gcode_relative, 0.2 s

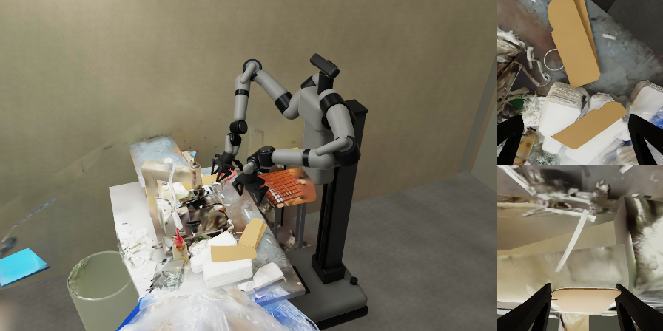R 428 -139 143, 56 5 -83, -13 99 -3, 54. L 364 161 231, 0 0 -100, -57 82 0, 89. Camera 812 1451 1320, -27 -78 -56, -95 32 0

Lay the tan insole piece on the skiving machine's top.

T1 G91 G1 X1.7 Y1.1 Z0.7 A0.0 B0.0 C0.0 S48.3
T2 G91 G1 X0.0 Y0.0 Z0.0 A0.0 B0.0 C0.0 S90.0
